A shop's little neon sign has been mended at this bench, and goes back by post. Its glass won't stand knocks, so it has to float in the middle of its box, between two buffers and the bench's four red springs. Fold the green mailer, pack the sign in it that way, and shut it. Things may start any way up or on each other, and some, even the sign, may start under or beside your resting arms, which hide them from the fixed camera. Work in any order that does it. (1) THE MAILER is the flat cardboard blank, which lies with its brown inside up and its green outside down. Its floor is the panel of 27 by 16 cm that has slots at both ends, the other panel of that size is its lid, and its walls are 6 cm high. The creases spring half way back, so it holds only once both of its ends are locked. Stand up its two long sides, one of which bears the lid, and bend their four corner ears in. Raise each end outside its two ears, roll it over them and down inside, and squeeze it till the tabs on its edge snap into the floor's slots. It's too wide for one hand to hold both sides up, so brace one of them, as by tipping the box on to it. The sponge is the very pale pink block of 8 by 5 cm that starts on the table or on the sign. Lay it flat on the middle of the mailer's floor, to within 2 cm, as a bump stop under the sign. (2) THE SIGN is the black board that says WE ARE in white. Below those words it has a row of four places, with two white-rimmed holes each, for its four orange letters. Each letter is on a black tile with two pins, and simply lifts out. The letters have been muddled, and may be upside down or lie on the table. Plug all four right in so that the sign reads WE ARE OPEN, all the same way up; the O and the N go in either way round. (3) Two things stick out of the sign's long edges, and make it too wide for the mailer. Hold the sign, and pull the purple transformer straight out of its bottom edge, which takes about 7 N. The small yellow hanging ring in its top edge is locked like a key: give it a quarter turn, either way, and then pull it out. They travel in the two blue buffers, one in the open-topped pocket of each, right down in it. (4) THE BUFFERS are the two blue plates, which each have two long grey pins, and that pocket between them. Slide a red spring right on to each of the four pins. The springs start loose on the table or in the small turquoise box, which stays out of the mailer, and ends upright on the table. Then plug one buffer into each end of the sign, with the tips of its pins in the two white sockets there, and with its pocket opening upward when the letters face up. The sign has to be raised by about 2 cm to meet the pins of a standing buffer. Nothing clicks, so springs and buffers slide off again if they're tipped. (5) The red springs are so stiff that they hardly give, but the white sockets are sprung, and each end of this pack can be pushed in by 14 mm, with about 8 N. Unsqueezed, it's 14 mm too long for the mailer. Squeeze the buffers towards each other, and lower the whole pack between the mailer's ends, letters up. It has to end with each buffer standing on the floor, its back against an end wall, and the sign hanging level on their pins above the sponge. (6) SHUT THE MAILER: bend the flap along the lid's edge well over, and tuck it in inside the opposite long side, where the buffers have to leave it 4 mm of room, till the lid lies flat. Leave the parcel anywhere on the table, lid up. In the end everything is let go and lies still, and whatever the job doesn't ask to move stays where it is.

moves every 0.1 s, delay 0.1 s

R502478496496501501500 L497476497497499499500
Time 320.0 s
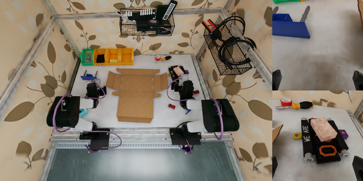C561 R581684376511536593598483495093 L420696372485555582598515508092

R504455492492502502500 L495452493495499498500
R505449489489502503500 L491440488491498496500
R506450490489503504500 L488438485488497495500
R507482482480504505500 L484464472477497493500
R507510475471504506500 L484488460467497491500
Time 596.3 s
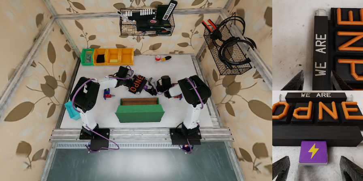C561 R518706373424550541548500588061 L483698385528581551588500453034

R492505505 L501514498
R493500506 L501514498
R493497506 L501516498
R494497505 L501518498
R495497505 L501516497
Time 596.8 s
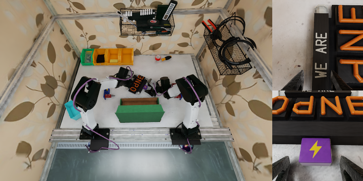C561 R517708373423550541547500588061 L483701385528581551588500453034

R495497505 L501513498
R495497505 L501509498
R495497505 L501508498
R495497505 L501509498
R496497505 L501509497
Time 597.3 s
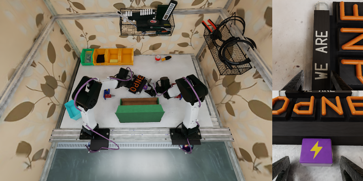C561 R517708373423550541547501588061 L483702385528581551588500453034

R497497506 L501509497
R499497506 L501509497
R500498506 L500509497
R500498505 L500509497
R500498505 L501509497
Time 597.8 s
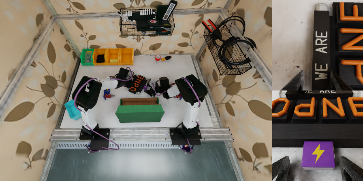C561 R516708373423550541548501588061 L483702385528581551588500453034

R500498505 L500509497
R500498505 L500509497
R500498505 L500509497
R500497505 L501509497
R500498503 L501509497
R500499502 L500509497
L500507498
L500506498
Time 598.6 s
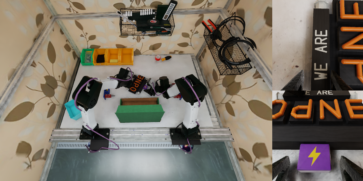C561 R516708374424549542548500588061 L483703385528581551588499452034

L500506498
L500506498
L500506498
L500505498
L500504498
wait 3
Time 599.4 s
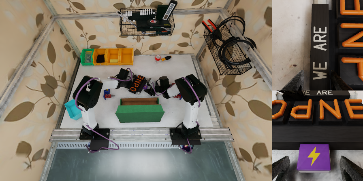C561 R516708374424549542548500587061 L483705384528582549588499452034

hold
R500499500500500500494 L500500500501500500494
R500499500500500500494 L500500500501500500494
R500500500500500500488 L500499500500500500488
R500500500500500500488 L500498501500500500488
R500499500500500500488 L499499501500499501488
R500500500500500500488 L499498502501499501488
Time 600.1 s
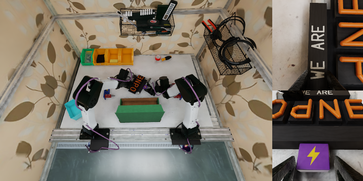C561 R516708374424549542548500587046 L484705384529582549587498451024

R500499500500500500488 L499498502501499501494
R500500500500500500488 L498498502501499501494
R500499500500500500488 L499499501501499501494
R501500500500500500494 L499499501501499501504
R501500500500500500494 L499499501
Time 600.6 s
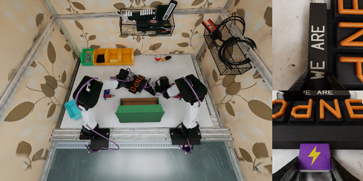C561 R516708374424549542548500588035 L484705384529582549587498452024

R501499500500500500494 L499498501
R501499500500500500504 L499498501
L499499501
L499499501
hold
hold
L499498501
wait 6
R499500501 L496509494496500503500
R498500502 L494518486493500504500
R506507498496502497500 L489519488493499506500
R514515495493504496500 L484519490493497507500
R520523490489505494500 L480520490493496508500
R524530484486506492500 L476521492494495509500
R530538480482507490500 L472522493494494511500
R536545475479508488500 L468523494494492512500
R536544474480508489500 L469523493494492512500
R536543474480508489500 L469523493494492512500
R535543474480508489500 L469523493494493512500
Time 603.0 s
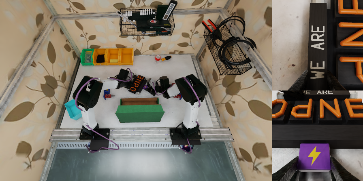C561 R516708374423549541548502588035 L484705384529582549588498452024

R534543475481508488500 L469523493494493512500
R531542476482508488500 L469523493494493512500
R531542476482508488500 L469522493494493512500
R530526479487506491500 L487511496497497506500
R528511482493504494500 L505499498500502500500
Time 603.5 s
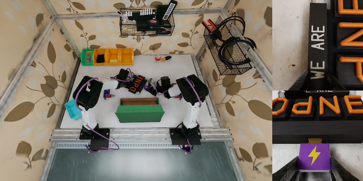C561 R518708373423550540548503588035 L484705384529582549588498452024

R525505483495503495500 L504499499
R517501484497501497500 L503498499
R508497488499499498500 L503497499
R505494491501498499500 L502497499
R504491493502498500500 L503496499
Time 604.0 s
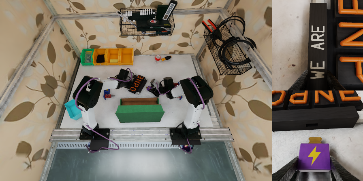C561 R524708371426553542551504586035 L484705384529582549588498452024

R504490494503498501500 L503496499
R504493493502498501500 L503496499
R503493492502497501500 L502495499
R502491492503497502500 L502495499
R501491492503497502500 L502495499
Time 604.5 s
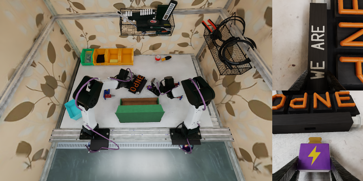C561 R524705372426552543551502586035 L484705384529582549588498452024

R501493492502497502500 L502495499
R501494492502497502500 L502495499
R501495493502497501500 L502495499
R501495493502497501500 L502495499
R501495493501497501500 L502495499
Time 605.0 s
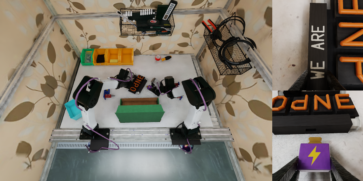C561 R525705372426552543551501586035 L484705384529582549588498452024

R501495493501497502500 L501495500
R501495493501497502500 L500496500
R501495493501497502500 L500496501
R500495493501497501500 L501496501
R500496493 L501497501
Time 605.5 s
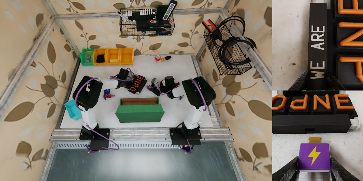C561 R525704372426551543551501586035 L483705384528583548588498452024

R500495493 L501497501
R500496493 L501497501
R500496493 L501497501
R500496493 L501496501
R500496493 L500497502
R500496493 L500497502
R500496493 L501497502
R501498494 L502497501
R501501496 L502497501
R501503497 L501497502
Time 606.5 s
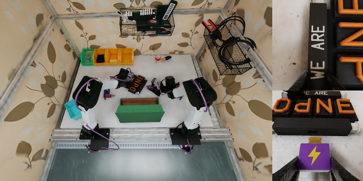C561 R524703371424550542549500587035 L483704384528583548587498452024

R501503497 L501497502
R501503497 L501497502
R502503497 L501497502
R501503497 L501497502
R501503497 L502497502
R501503497 L502497501
R501503497 L502497501
R501503497 L501497502
R501503498 L501497502
R501502499 L501497502
L502497502
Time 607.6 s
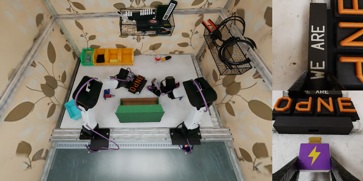C561 R524703370424550542548500588035 L483704384528583548587499451024

L502497501
R501480499 L502497502
R500459499 L502497502
R512449498499502492500 L501497502
R522448500499504483500 L501497502
R540467500494507468500 L507498498501503499500
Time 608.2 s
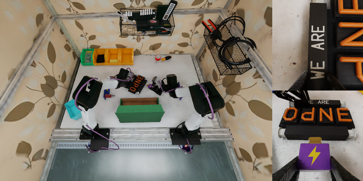C561 R526692368425551542548499588035 L483704384528583548587499451024

R556490496489510456500 L514499494501506499500
R566508489484508448500 L519500491501509499500
R572516483481505443500 L523501488500511498500
R573514480480500442500 L526502486500512498500
R573508480480496441500 L527503486500513497500
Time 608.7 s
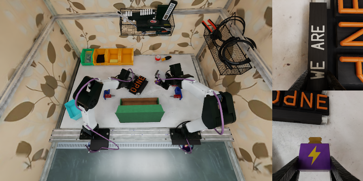C561 R541680369456579542549482585035 L486704382529583547585501447024

R573508480478491442500 L520502490500510497500
R573509478475488441500 L514503494500507497500
R572508478473485443500 L508503498500503497500
R570504478472482445500 L506503500500502497500
R567503481472481449500 L506503500500502497500
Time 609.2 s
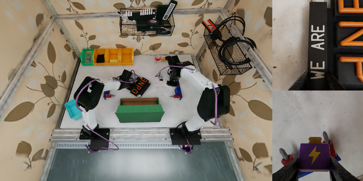C561 R563680366506598521526478594035 L490704380532583545581501441024

R565503483472480451500 L506503500500502497500
R550508488478485462500 L506503500500502497500
R537512493484489472500 L506503500500502497500
R524516498491493481500 L506503500500502497500
R517522500494496486500 L505503500500501497500
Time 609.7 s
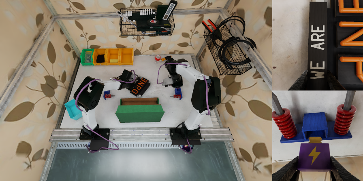C561 R577684362541591504503494600035 L490704379533583545580501440024

R514520499495497489500 L505503501500500497500
R512516500495498490500 L503502502
R511508501497498491500 L503503502
R511505500497499491500 L503502502
R511504499496499491500 L502502502
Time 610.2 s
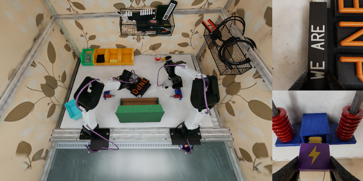C561 R578688362544590503501496600035 L490704379534583544579500439024

R511505498496499491500 L502502502
R511504498496499491500 L502503502
R511504498496499491500 L502503502
R511505498496499491500 L502503502
R511505498496499491500 L502502502
R511505498496499491500 L502502502
R511504497496499491500 L502502502
R511504497496499491500 L502502502
R510504497496499492500 L502502502
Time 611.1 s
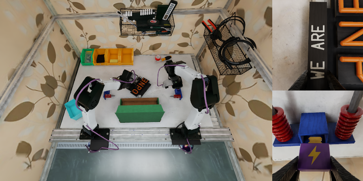C561 R579688363545589504501495600035 L490705379534583544579500439024

R509503497496499493500 L502502502
R509503497496499493500 L502502502
R509503497496499493500 L502502502
R508503497496499493500
R508503497496500494500
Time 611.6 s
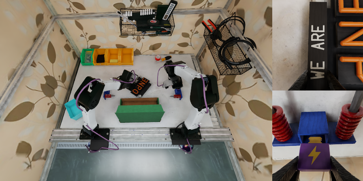C561 R579689363546589503500496600035 L491705380535582545579500439024

R508502497496500494500
R508502497497500494500 L499502499
R508501497497500494500 L499501499
R508501497497500494500 L499502499
R508501497497499494500 L499502499
R508501497497500494500 L499502499
R508501497497500494500 L499502499
R508504497497500494500 L499502499499500500514
R508506498496500493500 L499502499499500500511
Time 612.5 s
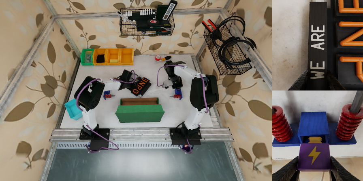C561 R579689363546589503500496600035 L491705380536582545579499439025

R508508498496500493500 L499487496499500501508
R507509499496500493500 L497475491498500502500
R507508499497501493500 L496470489497500503500
R507507499497501493500 L510464494497500504500
R506507499497500494500 L524463500497500505500
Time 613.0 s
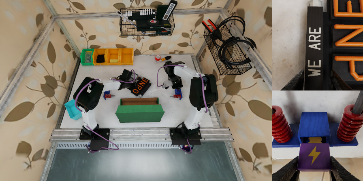C561 R579690363547588502500498600035 L492701379537581545579498439034

R506503499498500494500 L531469503496500506500
R506501500499500494500 L529481500493499508500
R506501499499500494500 L520498497490498511500
R506501499499500494500 L512507496489497513500
R506501499499500494500 L505507495490496513500
